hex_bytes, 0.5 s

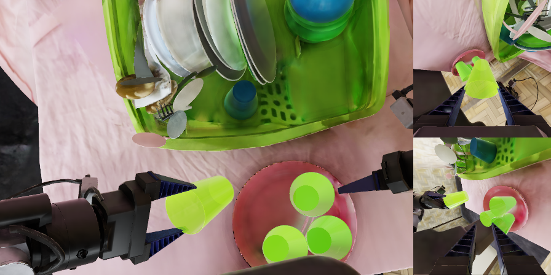R 219 772 65, -73 68 -10, 67 73 9, 37. L -33 776 34, 78 58 24, 17 -57 80, 76. Camera 974, 0 98 18, 100 0 0

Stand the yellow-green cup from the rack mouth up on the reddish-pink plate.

75DA0A66559885A688A5B7F88968E7A9C8A577CA7C
